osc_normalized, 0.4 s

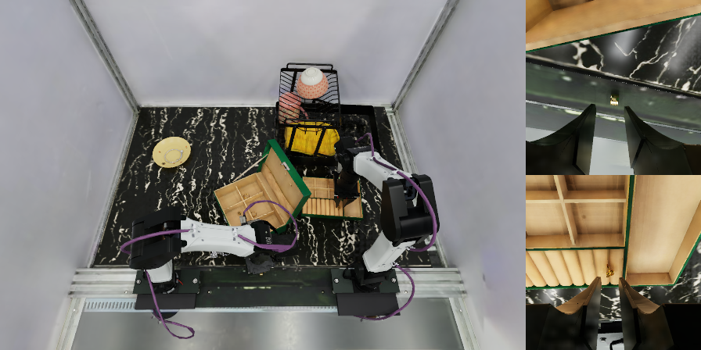R 252 -262 48, 4 -1 -100, -9 -100 1, 20. L 32 20 34, 13 7 -99, 23 -97 -4, 30. Camera -167 -3 955, 51 1 -86, 0 -100 -1

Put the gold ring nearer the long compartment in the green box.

[-0.006, 0.001, -0.046, 0.000, 0.000, 0.000, 0.52, 0.000, 0.001, -0.066, -0.003, 0.002, 0.004, 0.27]
